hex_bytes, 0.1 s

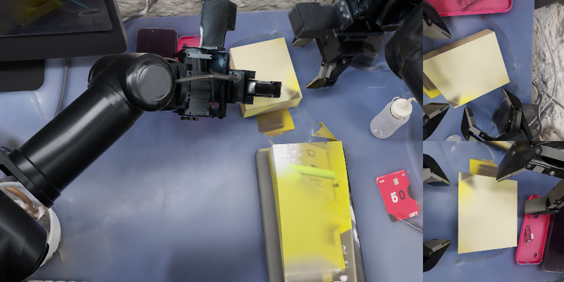R 177 827 392, -42 90 -10, -24 -1 97, 81. L 76 805 336, 49 82 30, 87 -44 -24, 91. Camera 860, 0 96 28, 100 0 0

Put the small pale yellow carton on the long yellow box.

8257EE82880E7F980E3F27F58168308097F87FF286
